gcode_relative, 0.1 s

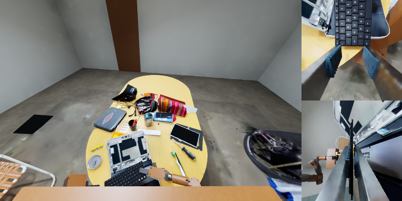R 270 42 112, 28 92 -29, 11 -33 -94, 5. L 181 293 70, 22 -60 -77, -94 -34 0, 38. Base. Camera 55 -1 820, 78 -1 -63, 0 -100 1

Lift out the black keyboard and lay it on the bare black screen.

T1 G91 G1 X0.1 Y-0.5 Z1.9 A0.0 B0.0 C0.0 S0.0
T2 G91 G1 X0.0 Y0.0 Z0.0 A0.0 B0.0 C0.0 S38.0
